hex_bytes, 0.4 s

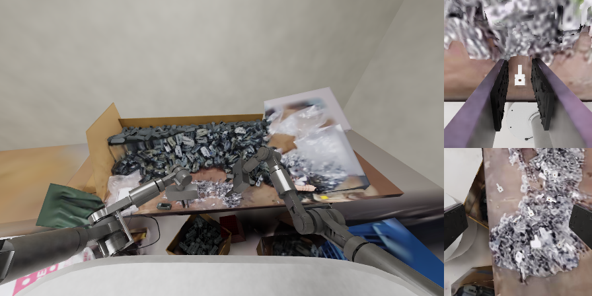R 35 732 528, -49 87 2, 3 -1 100, 94. L -212 846 485, 0 100 0, 100 0 9, 19. Base. Camera 858, 0 64 77, 100 -1 0

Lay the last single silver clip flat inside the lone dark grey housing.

8008008008008008000077F48177F57FE80B7FFFFF800800800
